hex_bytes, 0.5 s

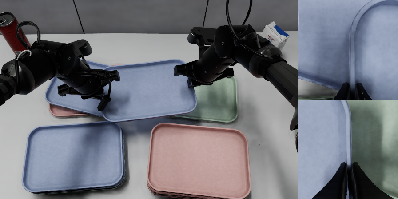R 102 616 405, -28 94 20, 96 26 12, 4. L -131 615 373, 21 96 20, 96 -24 14, 5. Camera 724, -1 87 50, 100 1 0

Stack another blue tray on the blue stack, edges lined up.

6665578417E37FD829FFF6EC5557197F27FD836FFF
